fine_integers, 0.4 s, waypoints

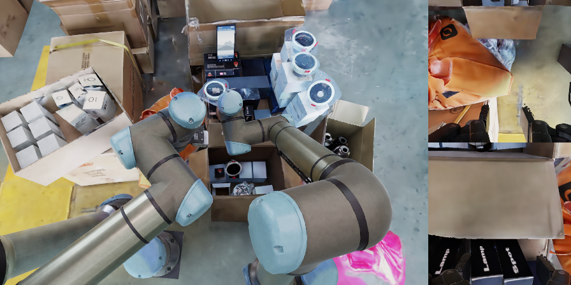R 549 46 394, 37 5 -93, -11 99 1, 73. L 303 216 566, 3 29 -96, -99 -12 -7, 38. Camera 49 55 1268, 40 3 -92, 8 -100 1
54872,4564,39423,-1537,27538,389,7320,30347,21579,56597,-21737,19023,2479,3807

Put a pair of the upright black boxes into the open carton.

57068,4527,38981,-1542,27535,391,6694,30352,21573,56602,-21742,19015,2487,3801
